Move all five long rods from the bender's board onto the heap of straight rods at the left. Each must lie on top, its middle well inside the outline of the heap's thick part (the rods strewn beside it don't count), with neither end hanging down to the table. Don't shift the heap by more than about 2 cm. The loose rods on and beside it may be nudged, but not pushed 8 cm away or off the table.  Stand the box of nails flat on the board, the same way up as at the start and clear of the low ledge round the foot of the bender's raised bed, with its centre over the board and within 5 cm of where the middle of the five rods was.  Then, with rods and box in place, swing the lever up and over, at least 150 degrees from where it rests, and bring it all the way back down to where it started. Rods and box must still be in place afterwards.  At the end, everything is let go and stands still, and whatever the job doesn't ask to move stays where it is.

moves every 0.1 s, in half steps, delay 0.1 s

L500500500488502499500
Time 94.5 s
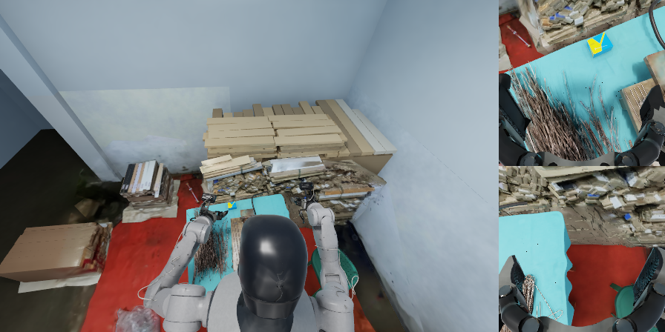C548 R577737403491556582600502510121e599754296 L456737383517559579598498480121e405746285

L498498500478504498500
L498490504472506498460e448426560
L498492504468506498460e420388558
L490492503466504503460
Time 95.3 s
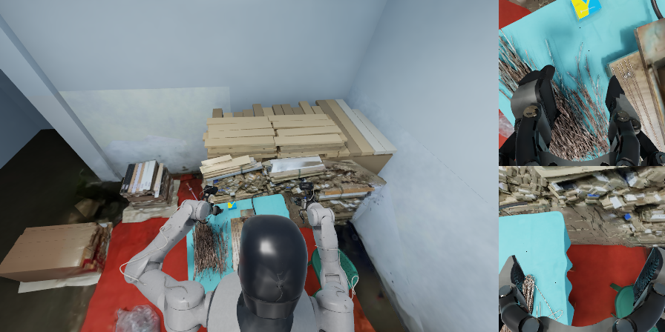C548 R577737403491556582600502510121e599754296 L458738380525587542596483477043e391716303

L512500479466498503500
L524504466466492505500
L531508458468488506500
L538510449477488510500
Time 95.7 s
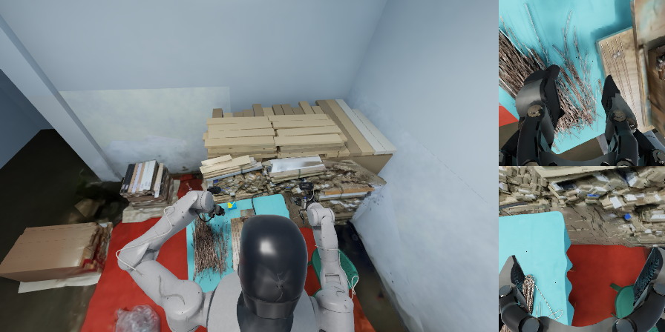C548 R577737403491556582600502510121e599754296 L463739372522595520597480487041e391700309

L540512449483486511500e518446527
L542512447485488511500
L540516449489486511500
L542518447491484511500
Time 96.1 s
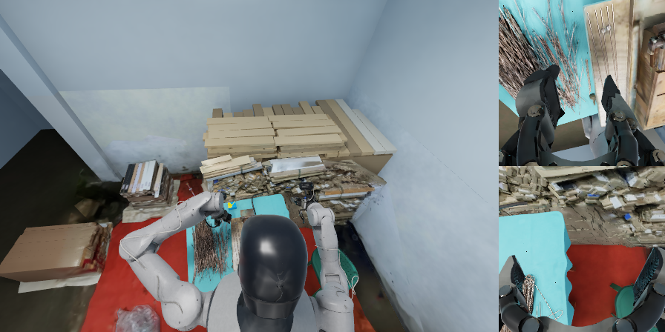C548 R577737403491556582600502510121e599754296 L472742362517598510599484496041e396685314

L530522442491474517500e585264486
L520530440490466521500e603292486
L512534445492462525500e608330490
L505534454494464525500e602372494
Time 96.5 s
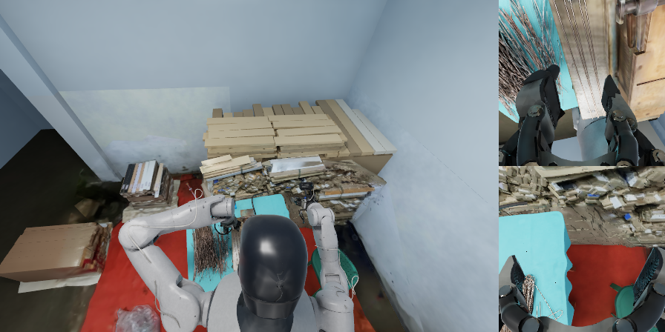C548 R577737403491556582600502510121e599754296 L482746352512599505599487504041e406662315

L501530462495472520500e586412498
L498520478497486514500e558448496
L501516488498496506500
L506516494498496504500
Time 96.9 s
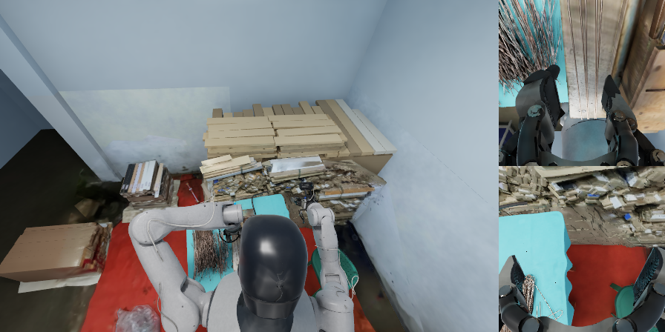C548 R577737403491556582600502510121e599754296 L483750347503600503598497517041e419649315

L507518489e536480501
L507516491498498502500e542470497
L500512496
L502510494498498502500
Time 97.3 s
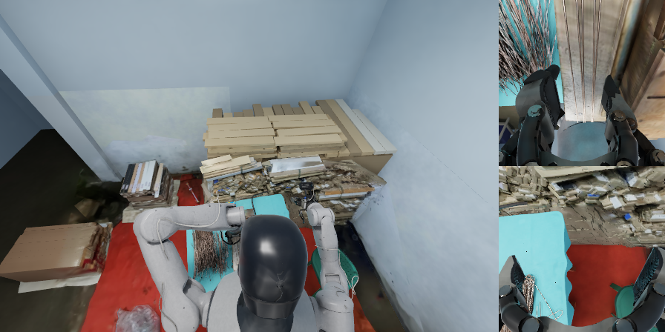C548 R577737403491556582600502510121e599754296 L484754345501600502598499519041e426645315

L504510494e536478493
L504512494498498502500e545470491
L498508498
hold
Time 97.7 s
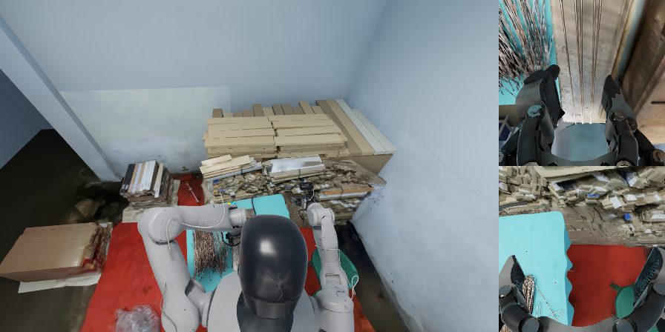C548 R577737403491556582600502510121e599754296 L485755344500600500598500520041e430642314

Le512492495
Le512492495
hold
hold
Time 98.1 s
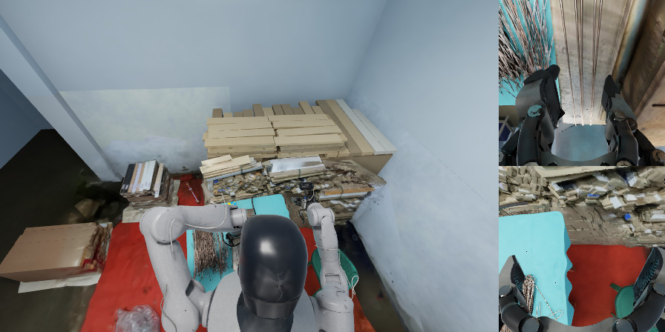C548 R577737403491556582600502510121e599754296 L485756344500600501598500520041e432642314

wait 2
L502514500
L502528500
L500530498500498500500e533496506
L498524498e536490501
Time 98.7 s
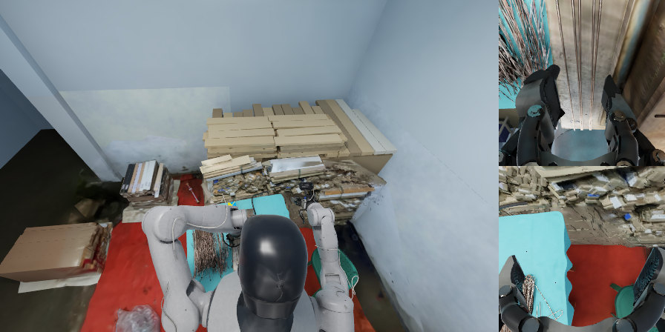C548 R577737403491556582600502510121e599754296 L486760344501600500598499521041e434642315

L492514503
L496508500
hold
Le514496497
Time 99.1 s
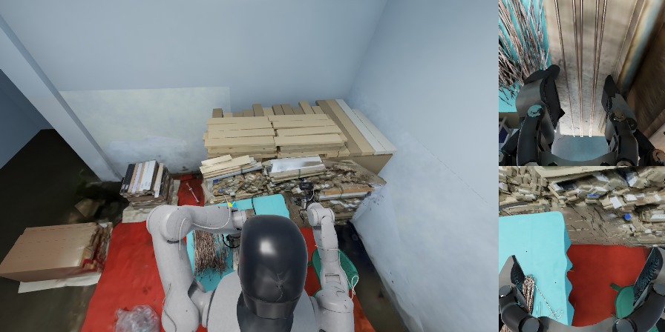C548 R577737403491556582600502510121e599754296 L485761345500600501598499521041e438640315

L500502500500500500471e518492497
L500502500500500500471
L500502498500500500480
L498504498500500500495
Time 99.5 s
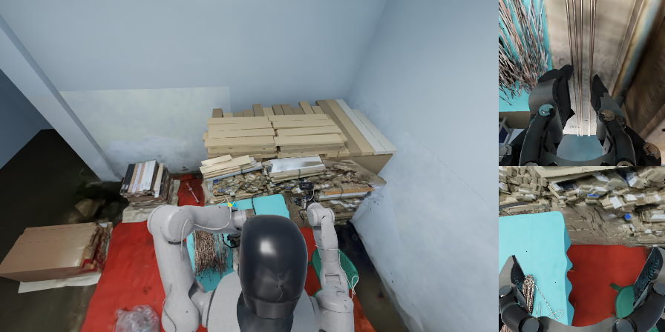C548 R577737403491556582600502510121e599754296 L486761345501600501598499521013e439639314

L498504496e516494495
L498502496e518492495
L496502498498500502487
L498502498498500502487
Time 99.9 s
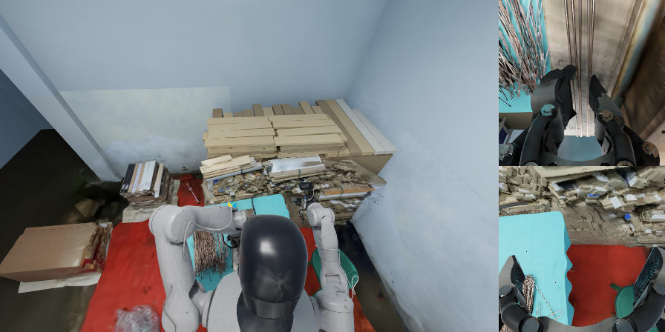C548 R577737403491556582600502510121e599754296 L485761344501600501598499521005e441639314

L498502498500500502495
hold
L498490498
L498480498
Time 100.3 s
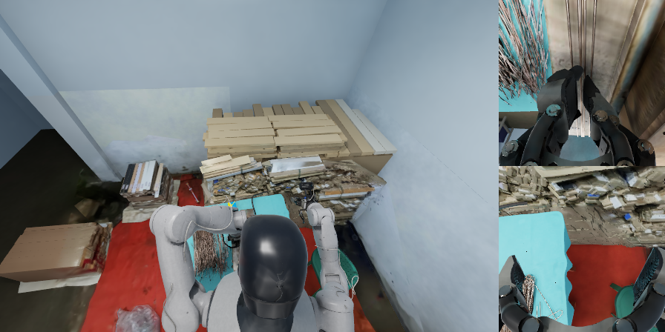C548 R577737403491556582600502510121e599754296 L485761344500600500598500522000e441638313

L496464500
L492454499
L496468500
L500488500e505490488
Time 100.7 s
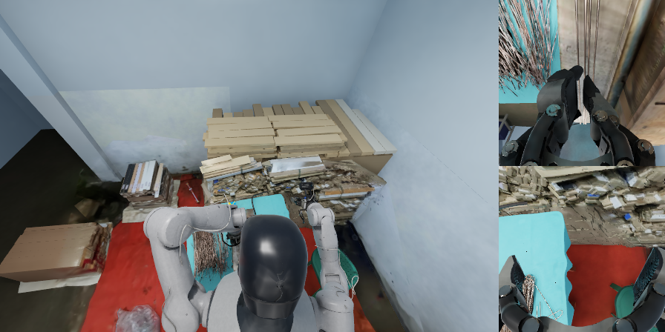C548 R577737403491556582600502510121e599754296 L484753344500600501598500522000e440635309

Le508494495
hold
hold
hold
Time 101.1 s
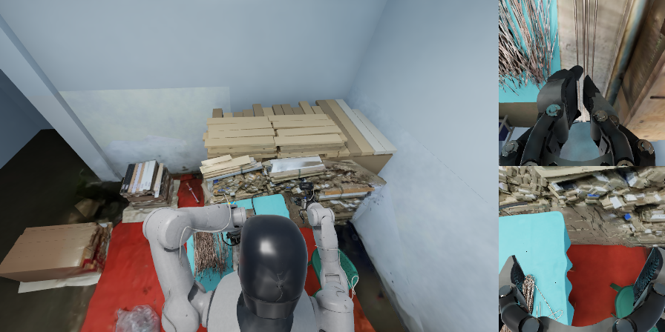C548 R577737403491556582600502510121e599754296 L484753344500600501598500521000e440635308

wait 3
L502514502500500500527
L504524502500498500527
L504520500500498500521
L504516502500500500505
L504516502
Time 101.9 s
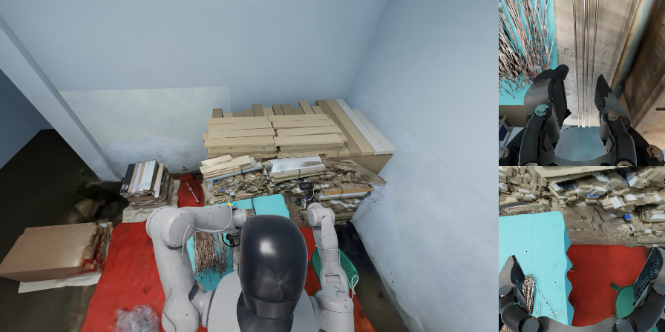C548 R577737403491556582600502510121e599754296 L485757344500600501598500522026e442636311

L504516502
L502514502
L502508502
L500508502e512500501
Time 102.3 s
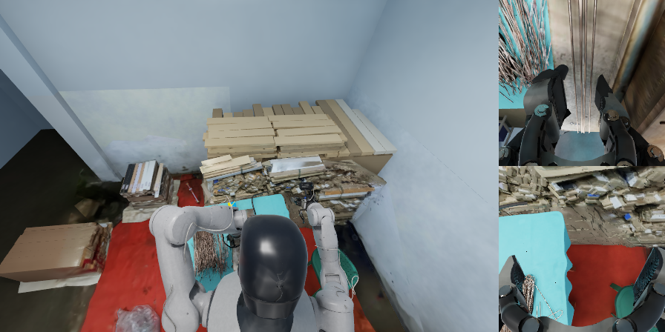C548 R577737403491556582600502510121e599754296 L485760344500600501598500522026e443637312

L502510502e512502503
L500508502
L500506502
L500504504
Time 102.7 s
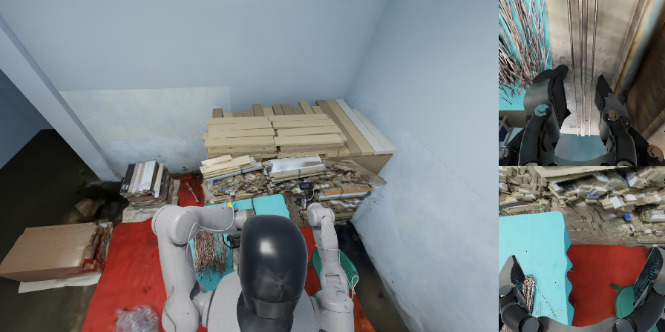C548 R577737403491556582600502510121e599754296 L485761344500600501598500522026e444637312

L500504502
hold
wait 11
L500502502500500500484
L500502502500500500484
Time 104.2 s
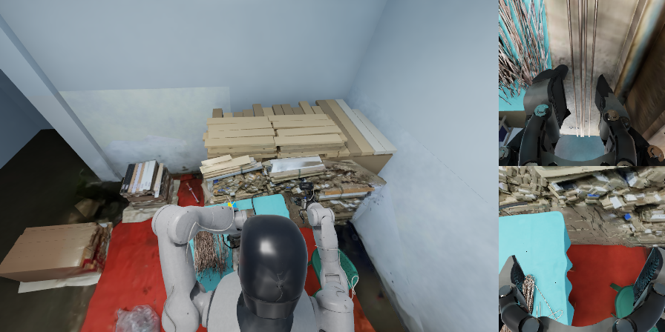C548 R577737403491556582600502510121e599754296 L485761344499600501597500522022e444638313

L502502502500500498489
hold
hold
hold
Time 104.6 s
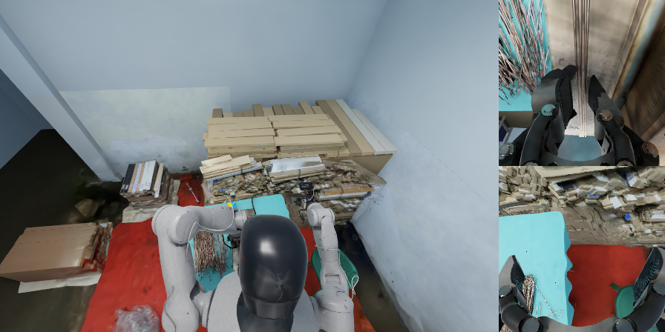C548 R577737403491556582600502510121e599754296 L485761344500600500597500522011e444638313

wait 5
L500502502
L500504502
L500504502
L500506500
L500506500500500500488
L500504500500500500488
L498500498500500500492
L498500498500500500492
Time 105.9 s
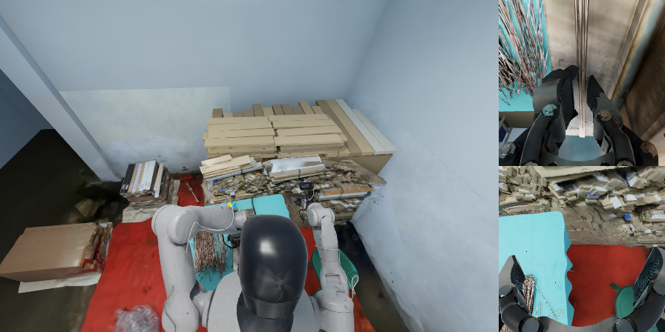C548 R577737403491556582600502510121e599754296 L485761344500600500597500522008e443637312

L498500498500500500492
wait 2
L500488500
L500478500
L498462502
L494452502
L498466504
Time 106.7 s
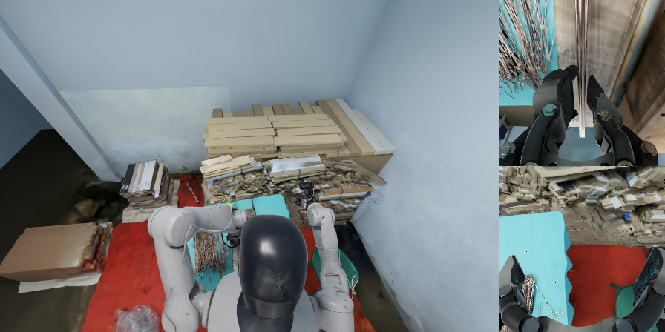C548 R577737403491556582600502510121e599754296 L484755344500600500597500522008e442635309

L502486504
hold
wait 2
L472498506
L441496510
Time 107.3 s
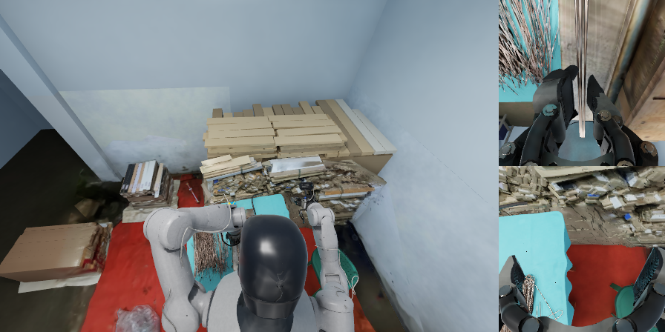C548 R577737403491556582600502510121e599754296 L483753344500600500598500522008e439634307

L439498511
L441498510500496500492
L435498513
L429496513
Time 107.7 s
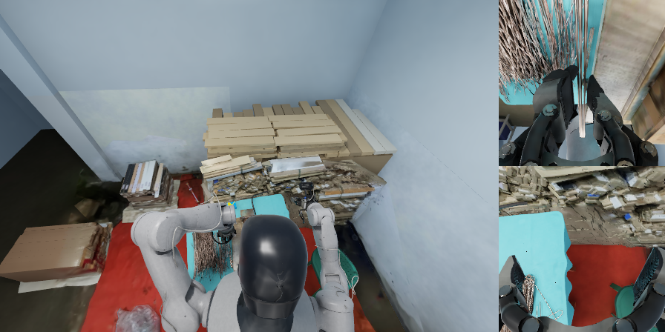C548 R577737403491556582600502510121e599754296 L470753347500600500597500523008e431634304

L429496513
L427496513e449510482
L429496513500496500492e449512482
L431504513
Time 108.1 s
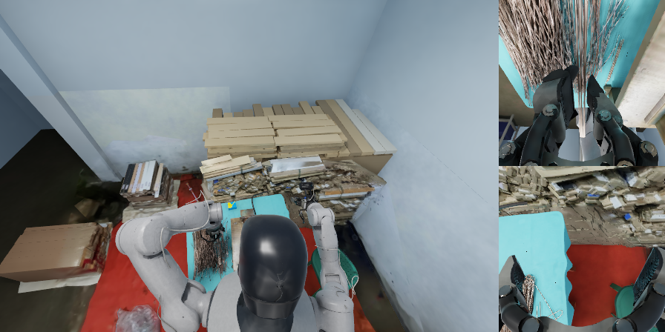C548 R577737403491556582600502510121e599754296 L455752349500600500597500523008e423635301

L431512515
L431516513
L447536510
L460556507e468536526
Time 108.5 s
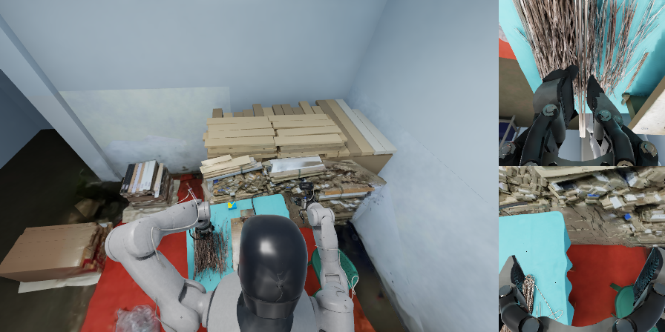C548 R577737403491556582600502510121e599754296 L443756352500600501597500524008e417638301

L470564502e470540530
L484566501
L494568500
L498552498
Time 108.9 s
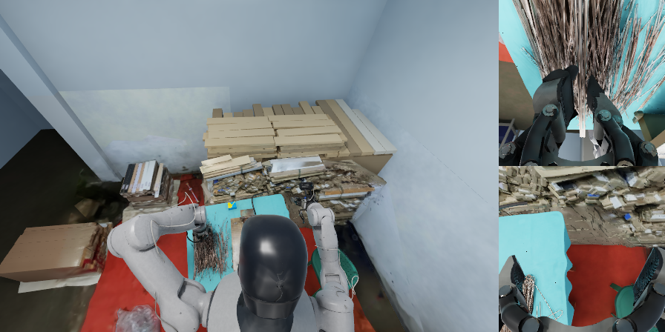C548 R577737403491556582600502510121e599754296 L439769352500600501597500524008e413644306

L500532498
L500516502
L500508502
L500504504502498500520
